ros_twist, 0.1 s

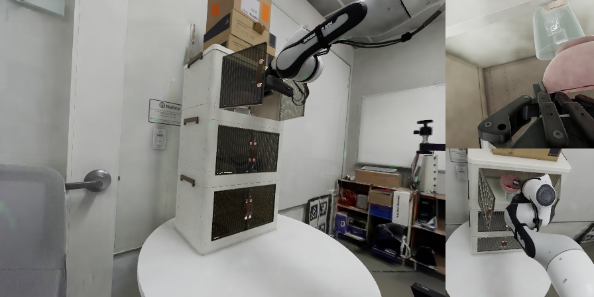R 795 -49 675, 86 -7 -51, 20 96 19, 7. Camera 148 564 442, 82 -57 -2, -57 -82 7

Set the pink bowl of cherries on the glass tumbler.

twist: {linear: {x: 0.026, y: -0.016, z: -0.004}, angular: {x: 0.00, y: 0.00, z: 0.00}}
gripper: {position: 0.000}
